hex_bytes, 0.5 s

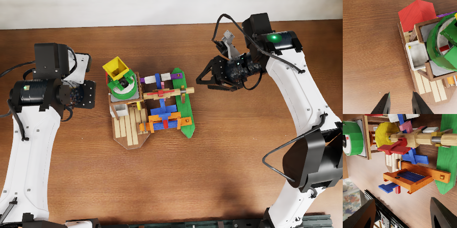R 96 689 370, -71 70 -2, 70 71 11, 49. L -225 674 333, 4 89 46, 100 0 -10, 21. Camera 914, 0 93 37, 100 0 0

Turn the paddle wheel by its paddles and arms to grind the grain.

done
